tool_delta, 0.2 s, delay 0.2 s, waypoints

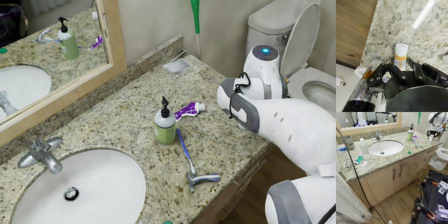R 284 862 691, 7 98 18, -96 1 28, 56. Camera 879, 1 78 63, 100 -1 0

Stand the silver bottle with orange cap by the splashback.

R499502501499502500508
